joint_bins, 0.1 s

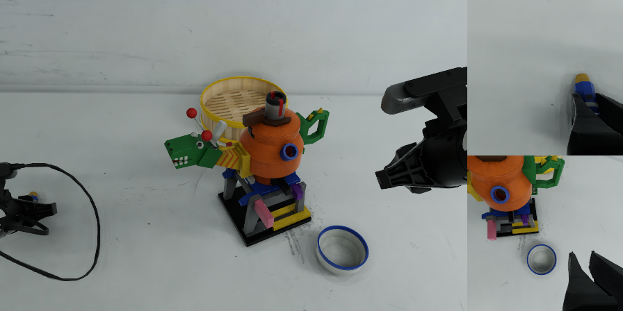R joints 20 72 -57 -11 42 8, 323 -203 213, 60 11 -79, 30 -95 10, 20. L joints 16 110 -39 8 -27 -6, 412 397 18, 75 15 -65, 20 -98 0, 20. Camera 14 19 515, 74 -1 -67, 0 -100 1

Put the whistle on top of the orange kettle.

128 128 128 128 128 128 50 128 119 128 133 137 123 22
